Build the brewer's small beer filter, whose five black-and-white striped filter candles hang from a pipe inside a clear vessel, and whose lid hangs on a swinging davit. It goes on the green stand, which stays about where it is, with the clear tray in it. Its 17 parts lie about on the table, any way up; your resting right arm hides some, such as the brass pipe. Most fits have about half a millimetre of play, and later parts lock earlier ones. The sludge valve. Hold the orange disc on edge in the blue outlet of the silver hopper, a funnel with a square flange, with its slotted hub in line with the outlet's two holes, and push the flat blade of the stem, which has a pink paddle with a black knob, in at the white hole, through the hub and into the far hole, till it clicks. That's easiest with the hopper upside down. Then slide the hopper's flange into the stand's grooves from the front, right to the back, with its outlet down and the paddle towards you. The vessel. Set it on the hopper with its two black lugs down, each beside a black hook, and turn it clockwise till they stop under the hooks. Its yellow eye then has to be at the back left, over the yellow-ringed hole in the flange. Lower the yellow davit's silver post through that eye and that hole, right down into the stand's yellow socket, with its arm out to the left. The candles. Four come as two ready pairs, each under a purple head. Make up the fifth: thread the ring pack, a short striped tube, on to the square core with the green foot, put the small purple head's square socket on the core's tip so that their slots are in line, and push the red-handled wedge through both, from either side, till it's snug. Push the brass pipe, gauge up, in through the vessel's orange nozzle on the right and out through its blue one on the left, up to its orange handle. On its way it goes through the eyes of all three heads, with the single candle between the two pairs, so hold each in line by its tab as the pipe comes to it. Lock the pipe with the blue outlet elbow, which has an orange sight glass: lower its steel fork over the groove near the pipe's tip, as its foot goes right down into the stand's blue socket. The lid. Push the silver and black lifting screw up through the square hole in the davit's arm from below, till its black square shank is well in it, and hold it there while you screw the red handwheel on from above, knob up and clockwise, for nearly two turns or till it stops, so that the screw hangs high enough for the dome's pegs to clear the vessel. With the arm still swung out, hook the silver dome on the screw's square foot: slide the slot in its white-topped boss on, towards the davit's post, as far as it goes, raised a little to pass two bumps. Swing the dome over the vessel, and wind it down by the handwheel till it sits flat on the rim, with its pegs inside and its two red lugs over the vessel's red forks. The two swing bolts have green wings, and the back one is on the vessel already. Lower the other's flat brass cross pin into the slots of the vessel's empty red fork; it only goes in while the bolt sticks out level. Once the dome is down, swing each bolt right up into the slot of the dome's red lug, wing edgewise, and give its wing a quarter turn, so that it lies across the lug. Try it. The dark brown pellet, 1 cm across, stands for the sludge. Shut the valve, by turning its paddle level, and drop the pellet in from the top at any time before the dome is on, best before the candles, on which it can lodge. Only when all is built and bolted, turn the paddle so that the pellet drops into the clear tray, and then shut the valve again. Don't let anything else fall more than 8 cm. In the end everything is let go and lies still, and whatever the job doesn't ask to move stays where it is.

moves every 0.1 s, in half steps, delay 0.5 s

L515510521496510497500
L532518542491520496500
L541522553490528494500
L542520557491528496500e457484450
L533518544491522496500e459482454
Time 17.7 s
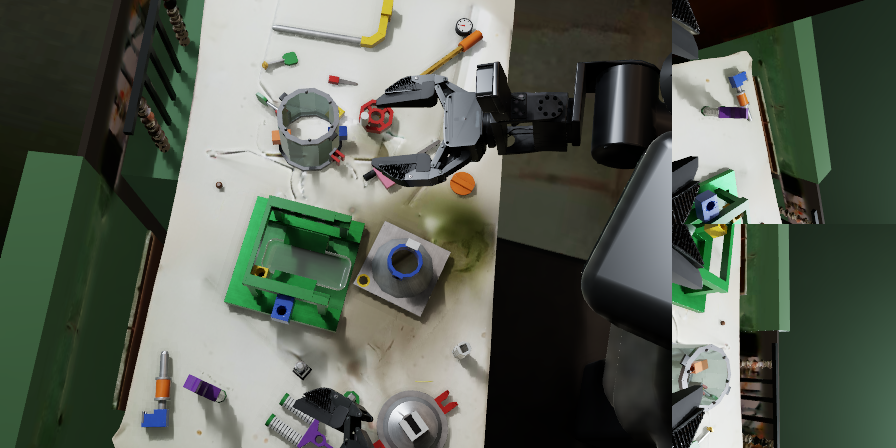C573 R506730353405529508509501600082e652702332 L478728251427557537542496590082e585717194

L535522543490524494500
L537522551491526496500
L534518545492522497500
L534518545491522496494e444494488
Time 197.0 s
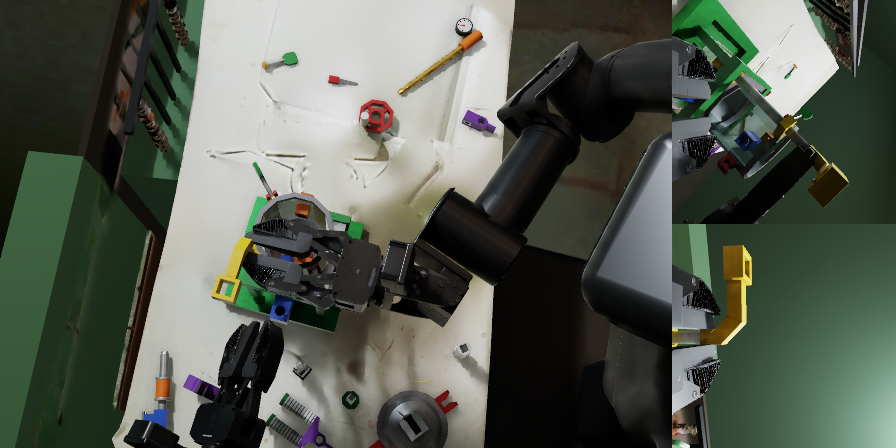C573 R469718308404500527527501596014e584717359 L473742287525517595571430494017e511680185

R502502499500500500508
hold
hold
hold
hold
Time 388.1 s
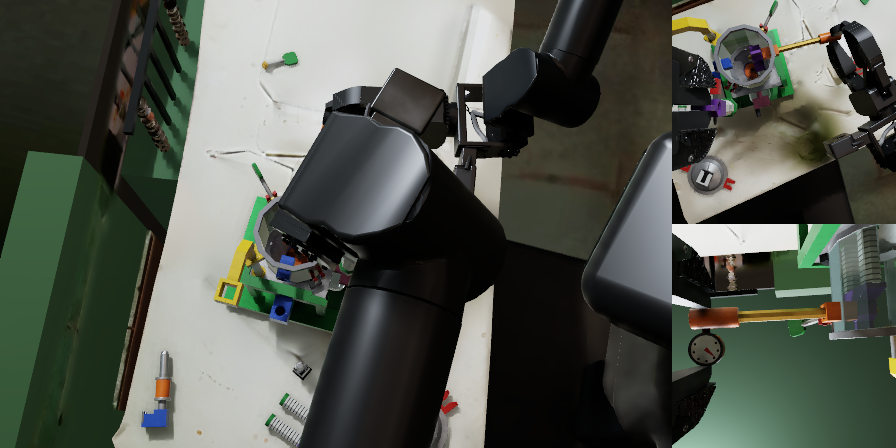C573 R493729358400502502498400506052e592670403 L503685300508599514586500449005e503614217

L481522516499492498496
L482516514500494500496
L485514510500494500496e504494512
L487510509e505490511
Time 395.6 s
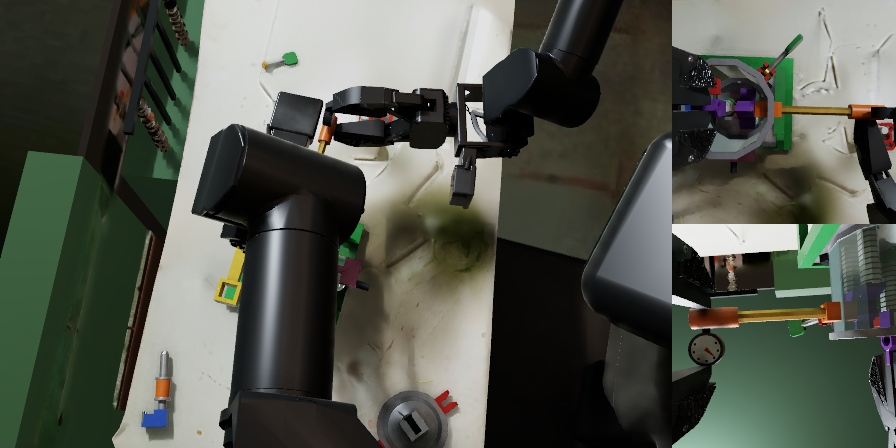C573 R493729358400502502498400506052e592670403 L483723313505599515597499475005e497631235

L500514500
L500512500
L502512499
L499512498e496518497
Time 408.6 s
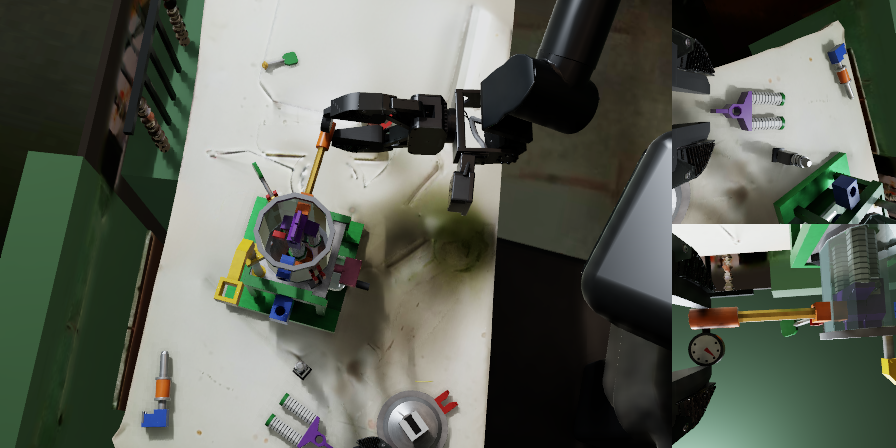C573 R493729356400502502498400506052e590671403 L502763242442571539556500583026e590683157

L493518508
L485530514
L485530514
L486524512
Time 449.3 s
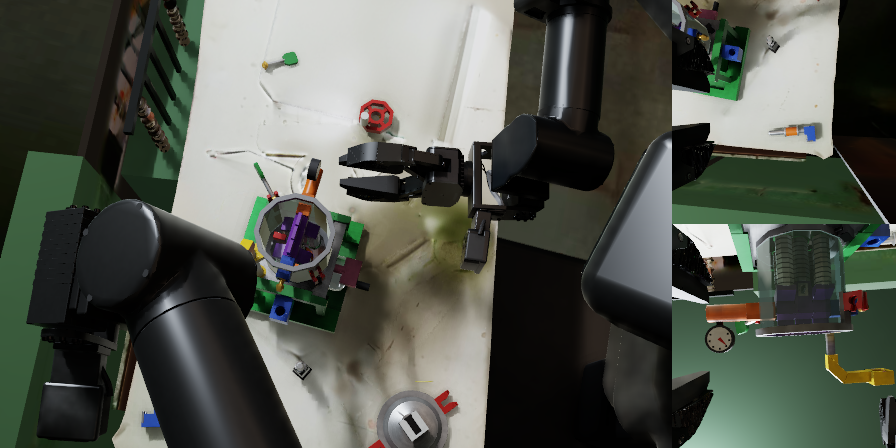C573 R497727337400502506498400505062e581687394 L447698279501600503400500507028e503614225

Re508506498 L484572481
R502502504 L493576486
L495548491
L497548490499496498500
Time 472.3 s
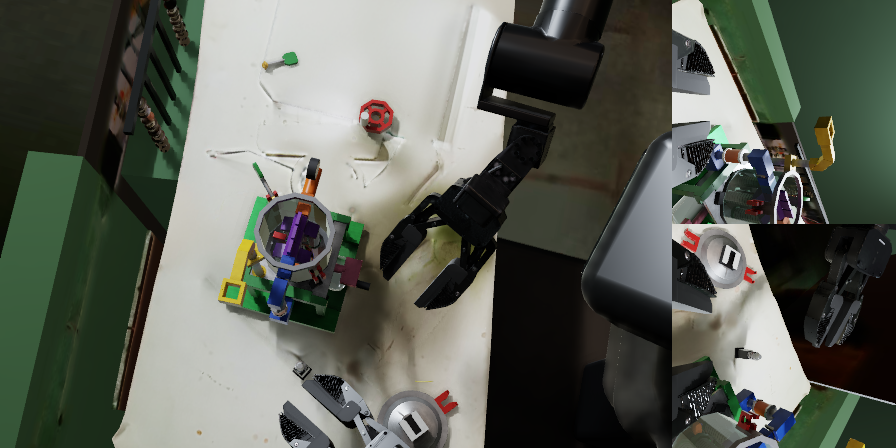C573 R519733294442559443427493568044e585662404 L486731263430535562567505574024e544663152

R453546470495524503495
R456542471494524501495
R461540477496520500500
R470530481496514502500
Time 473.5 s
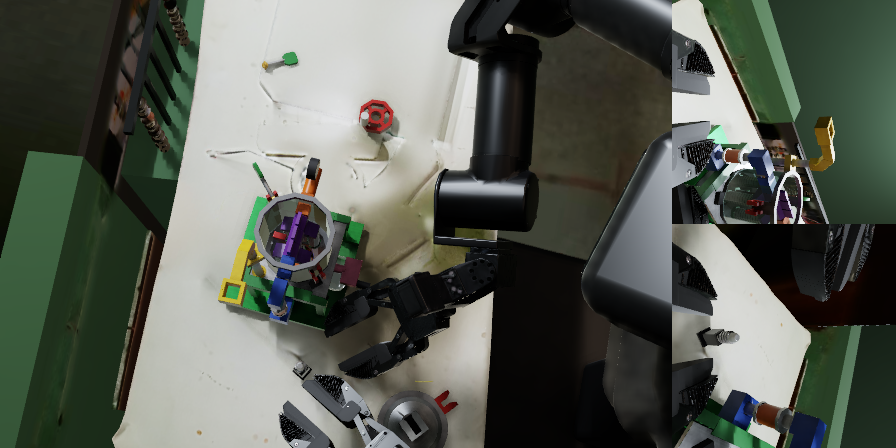C573 R496754279420551467461499592040e560691380 L486731263430535562567505574024e544663152

R492508493
R494504496
R496502500
hold
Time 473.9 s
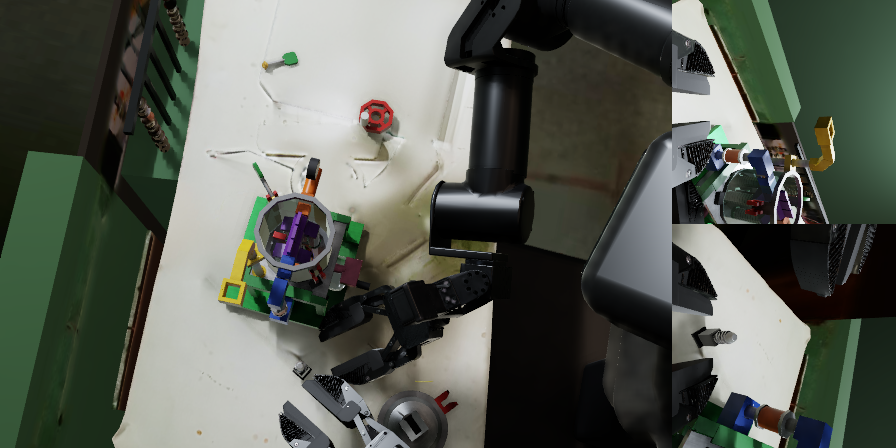C573 R495756278419550470465500593040e559693377 L486731263430535562567505574024e544663152

hold
hold
R485514492
R473524491499500498500
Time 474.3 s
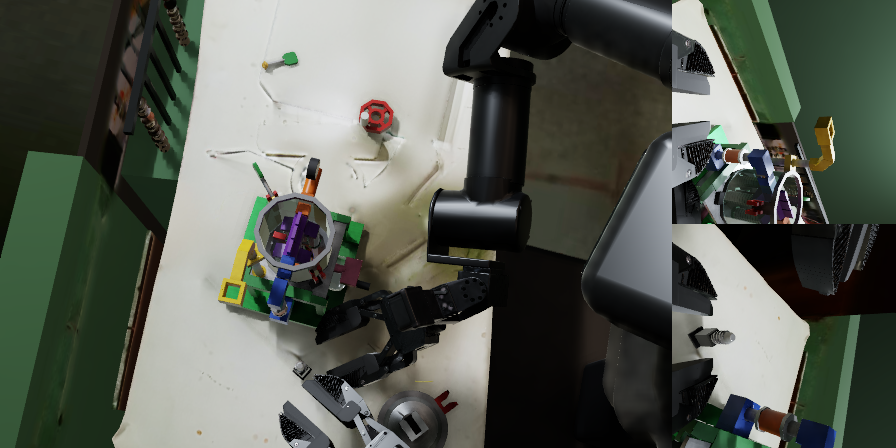C573 R493757277418549471467499594040e559695375 L486731263430535562567505574024e544663152

R472526494
R476520497
R487514497
R488510499501500497491
R488510495499498498491
R485506497501500502494
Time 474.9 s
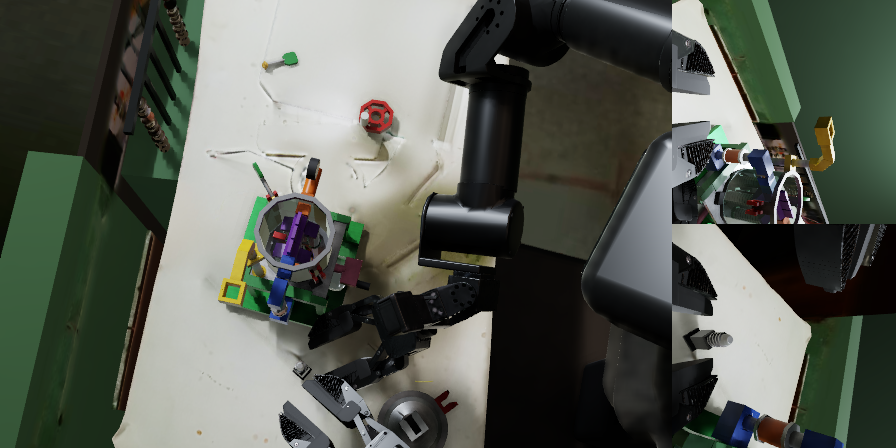C573 R490760275418550471467500594040e558696373 L486731263430535562567505574024e544663152

R484506499
R487506496
R489508496
R492508497
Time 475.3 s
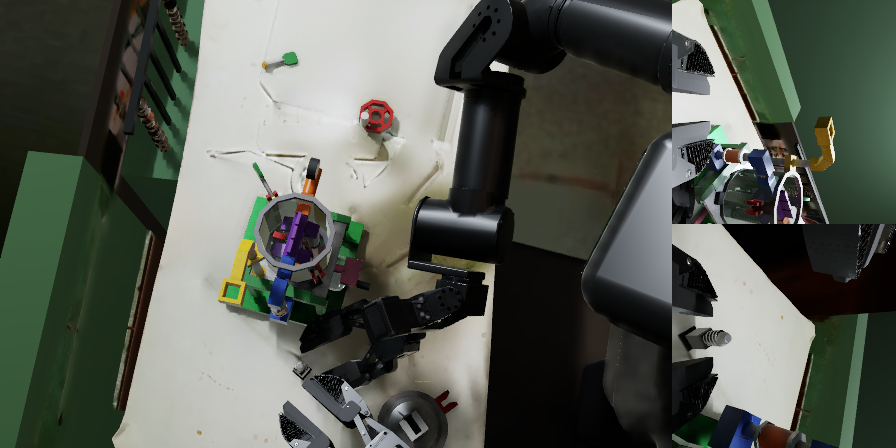C573 R487763274419551471466501594036e557697371 L486731263430535562567505574024e544663152

R497504499
hold
hold
hold
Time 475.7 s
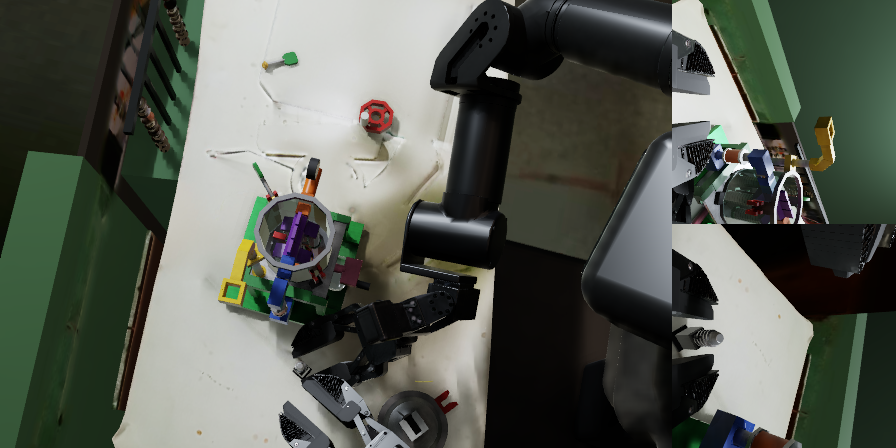C573 R484764274418550471467500594032e556698369 L486731263430535562567505574024e544663152

R500500500499500498474
R500500500499500498474
R500500500500498500481
R500500500500498500491
R501500502500500500491
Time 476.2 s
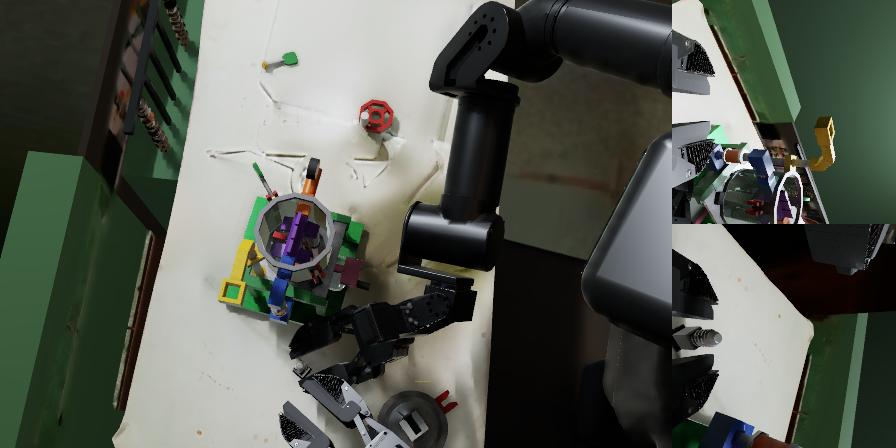C573 R483765273418550471467500594032e556698368 L486731263430535562567505574024e544663152

R501500502500500500491
hold
hold
hold
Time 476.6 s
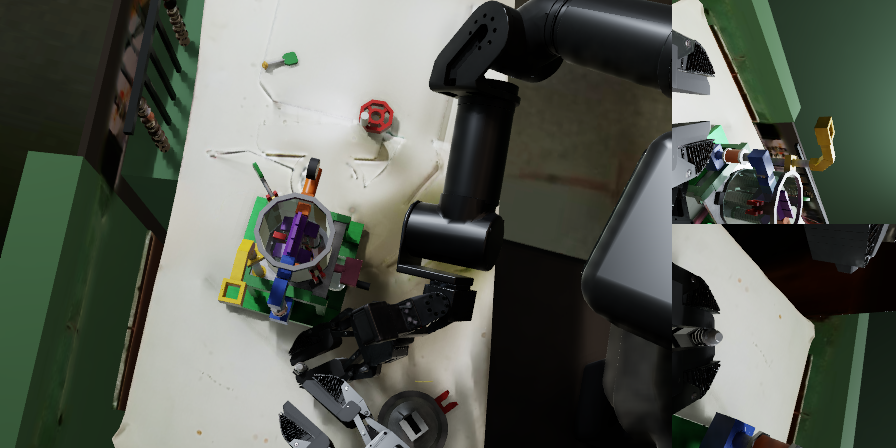C573 R483765273419550471466500594016e556698369 L486731263430535562567505574024e544663152

hold
R503470496501498502490
R507440492499494503490
R504440489497494504490
R519454479496486506490
R539460467496474509490
R537472472497478508490
R546478484496476506490 L512500514504510500500
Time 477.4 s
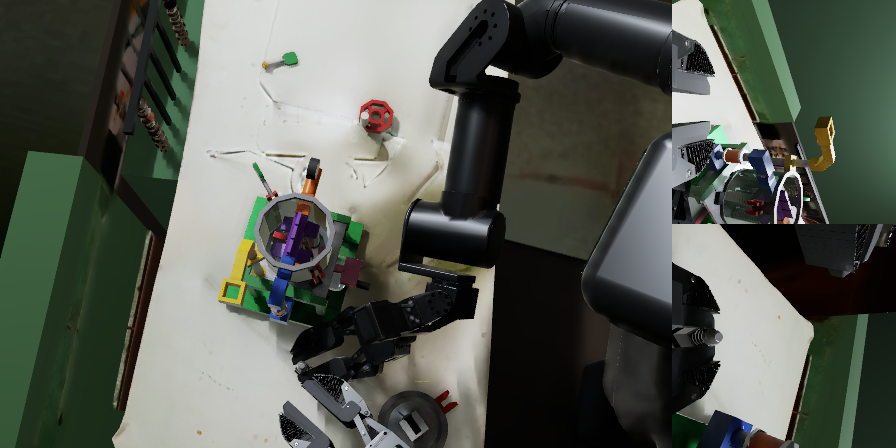C573 R484762273419551470465500594016e556697370 L486731263430535562567505574024e544663152

R562478484496468506490 L523498528507518501500
R545486495498478505490 L518500522504514500500
R545484509499482503490 L521498528506516499500
R558482522498476501490 L527498536510520502500
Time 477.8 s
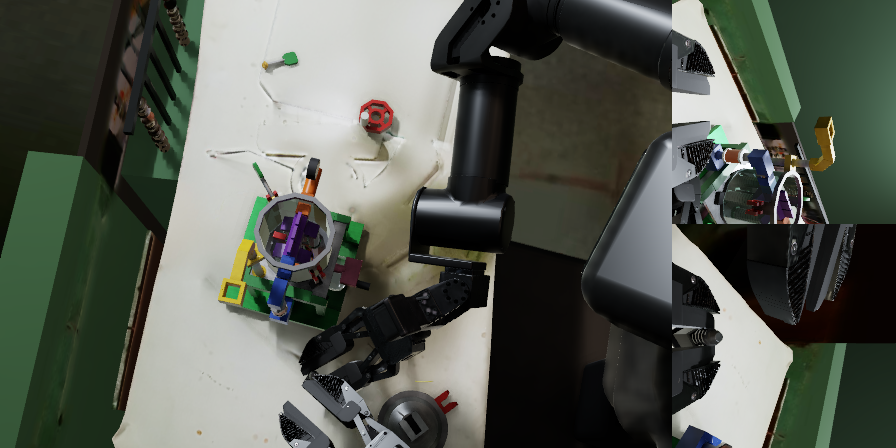C573 R488753269421546460455501590016e555693374 L486731263430535562567505574024e544663152

R558484526500476500490 L527498536510520502500
R549484535500480500490 L528500533509520500504
R546480546501484497490 L526498534509520500500
R543480554503486496490 L528498533509520500500
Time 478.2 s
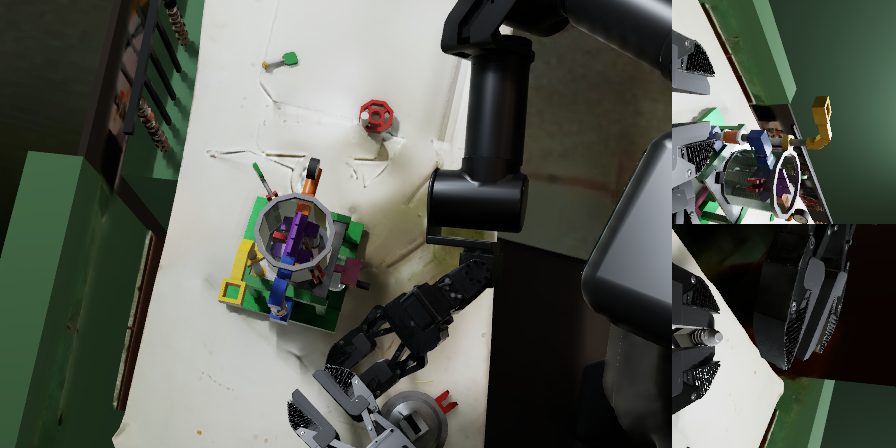C573 R499749266428541444439501579016e559688381 L490731267437533570575502566024e544664152

R530484532500490500490 L518498522507514501500
R522482538501494497490 L516498523507514501500
R525476550502494495490 L524498530509518500500
R523472562503494496490 L527496536510520502500
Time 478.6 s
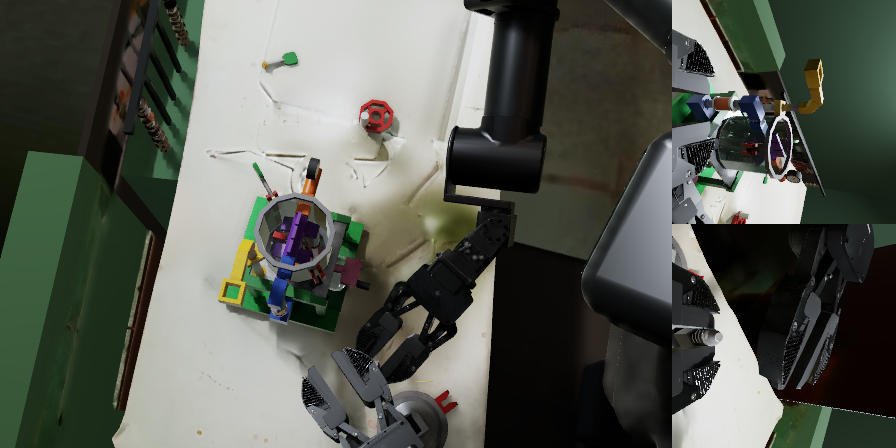C573 R511745273438541433427502569016e566681391 L495730274448527581584499555026e543666153

R517480538 L517496525507514501500
R511476539501500497490 L516496523507514501500
R516466550 L522496529509518500500
R513462561501502497490 L526496534509520500500
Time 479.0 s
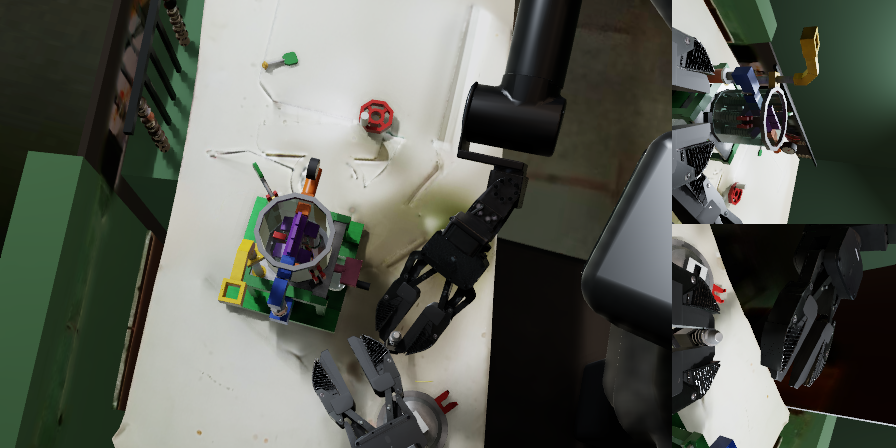C573 R517743280444543429423503564016e574673398 L499730278456523587589497546028e542669154

R508474538 L517496525507512501500
R505470536499502498490 L514496524507512501506
R508460547498504496490 L524496530509520500506
R502452557500506500490 L526496534510522502505
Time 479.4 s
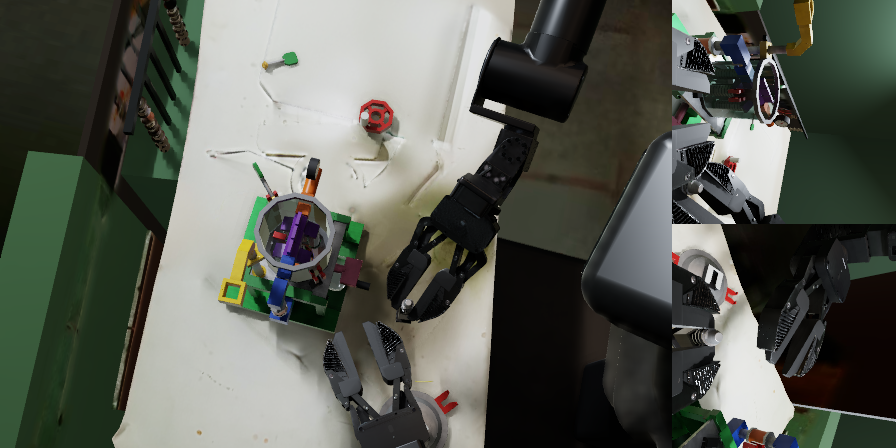C573 R521738290447545428421505561016e586665404 L504730283467518593594495534028e541672156

R499464534 L514496524507512501500
R497462533500506500490 L519496528507516501500
R500454540497508499490 L531496538510524502500
R497456538499506503490 L523494536510518502500
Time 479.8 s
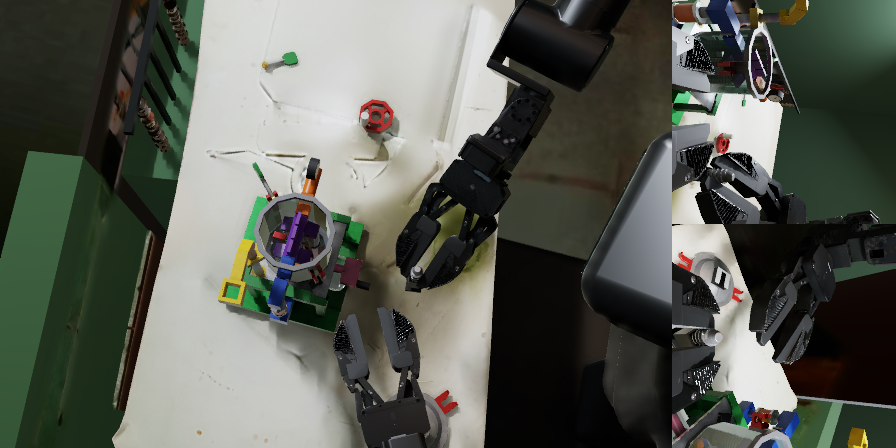C573 R524732300448546429422507562016e601658406 L509729289478513597597494523029e539676158

R497478517 L523494533509518500500
R496492505 L525496532509520500500e473522531
L520496530509516500500e476520532
L516498523507514501500
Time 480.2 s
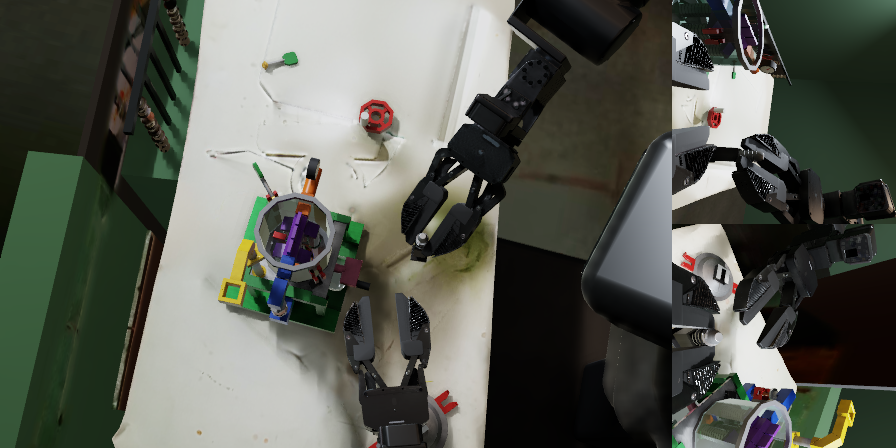C573 R525724309446547430424509565016e617653404 L514729294492507599599493509033e537681162

L514496518506512499505
L510496515504508500505
L510496515504506500500
L512498514504508500500
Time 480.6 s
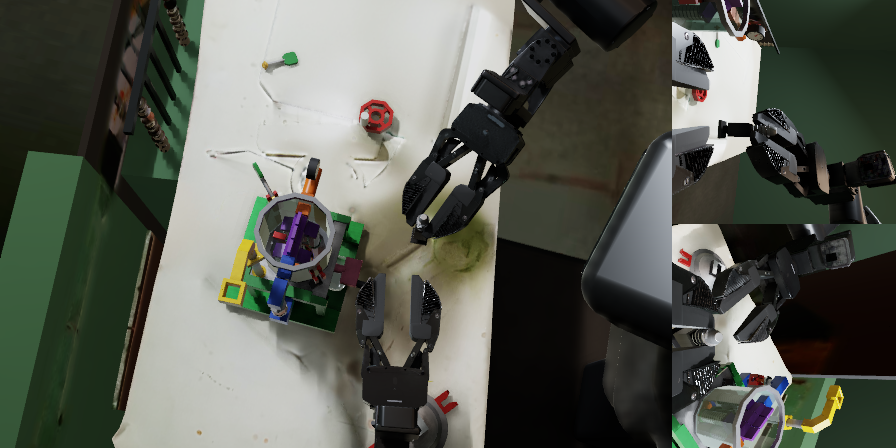C573 R525719314444546432426508567016e625651402 L520728302508500600600494492033e533687168

L509498513503508501500
L506496512503506501500
L506496512503506501500
L504496507
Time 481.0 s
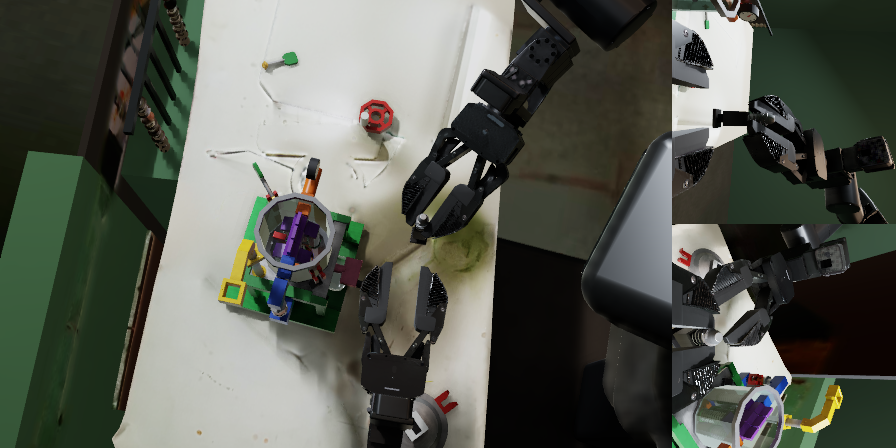C573 R525719314444546432426508567016e625651402 L522728305515496599599494485037e530690172

L500496504
hold
hold
L504496516501498497500
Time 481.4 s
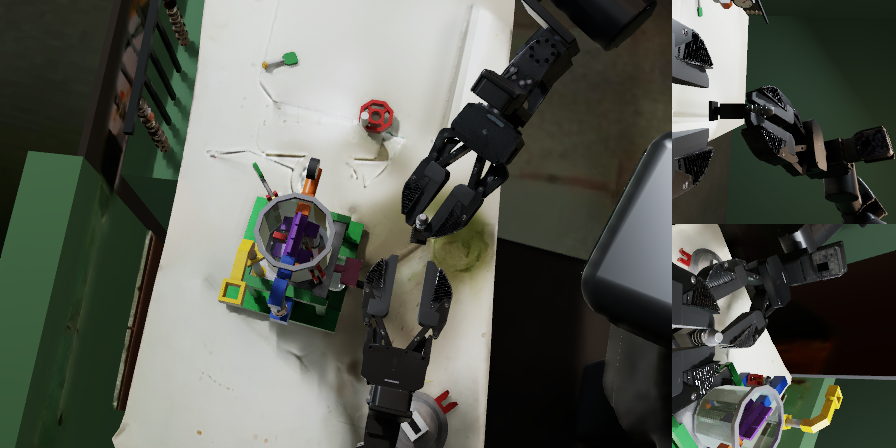C573 R525719314444546432426508567016e624651402 L524728307519495598598495480038e530692174

L506494526
L512494528499498498500
L509496522
L508494516500498500500
L505494513501498502494
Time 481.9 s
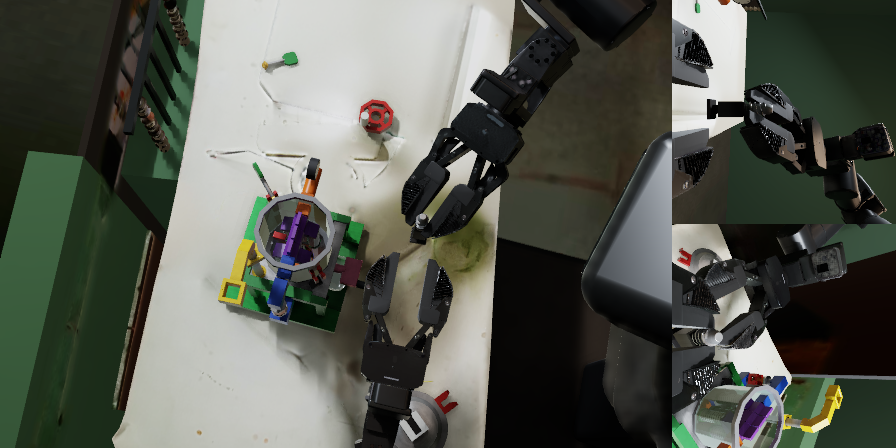C573 R524719314444546432426508567016e624651402 L524728308520495598598495479038e529692175

L506496512502500499494
L505498515502502499495
L504500516
L503498514
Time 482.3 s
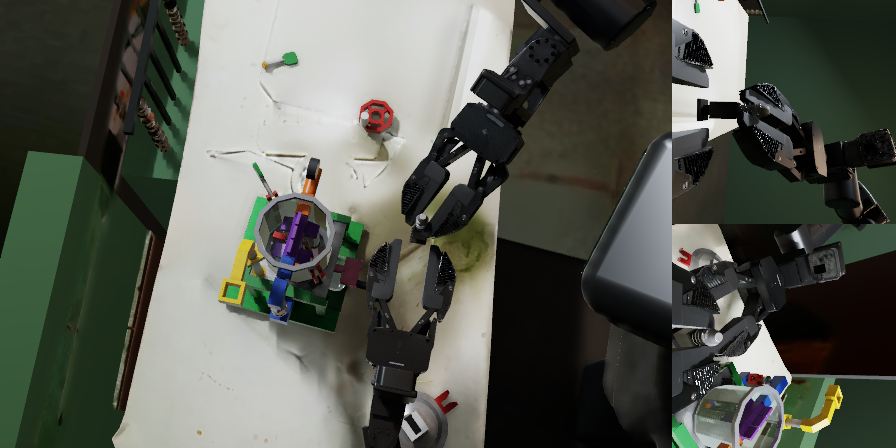C573 R524719314444546432426508567016e624651402 L525727312518495598598494482038e529694177

L500496509
L500498504
hold
hold
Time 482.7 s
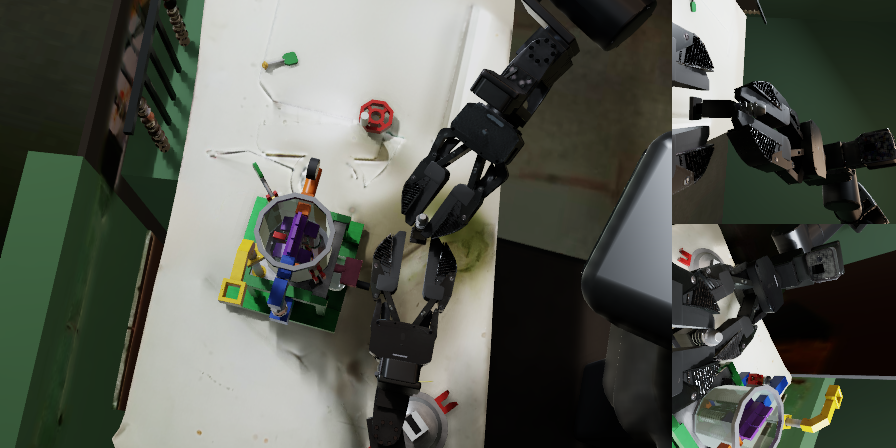C573 R524719314444546432426508567016e624651402 L526727315518494598598494482033e528695178

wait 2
L500498500500500500474
L500498500500500500474
L500498500500500500481
L500500500500500500490
L500500500500500500490
